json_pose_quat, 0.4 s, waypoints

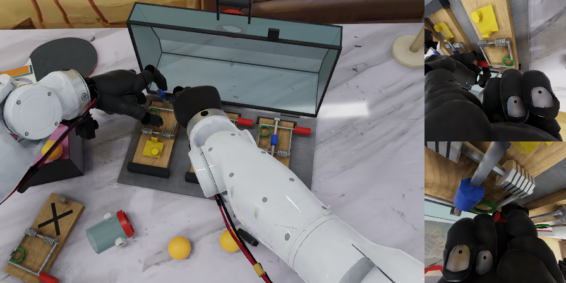R 591 76 19, 22 26 -94, -97 17 -18, 8, tips -48 -119 188, -38 -134 192, -50 -116 104, -25 -109 113, -14 -107 107. L 562 143 82, -15 -71 -69, 97 1 -23, 72, tips -44 94 214, -29 179 219, -23 116 122, -2 109 119, 11 106 111. Camera 158 -5 698, 47 4 -88, 2 -100 -4
{"right": {"position": [0.591, 0.076, 0.019], "rotation": [0.169, -0.642, 0.747, 0.027], "gripper": 0.008, "thumb": [-0.048, -0.119, 0.188], "index": [-0.038, -0.134, 0.192], "middle": [-0.050, -0.116, 0.104], "ring": [-0.025, -0.109, 0.113], "little": [-0.014, -0.107, 0.107]}, "left": {"position": [0.562, 0.143, 0.082], "rotation": [0.195, 0.614, 0.685, -0.342], "gripper": 0.072, "thumb": [-0.044, 0.094, 0.214], "index": [-0.029, 0.179, 0.219], "middle": [-0.023, 0.116, 0.122], "ring": [-0.002, 0.109, 0.119], "little": [0.011, 0.106, 0.111]}}

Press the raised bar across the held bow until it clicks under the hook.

{"right": {"position": [0.591, 0.075, 0.019], "rotation": [0.168, -0.643, 0.747, 0.027], "gripper": 0.000, "thumb": [-0.049, -0.119, 0.188], "index": [-0.038, -0.135, 0.192]}, "left": {"position": [0.524, 0.149, 0.071], "rotation": [0.195, 0.614, 0.683, -0.343], "gripper": 0.074}}
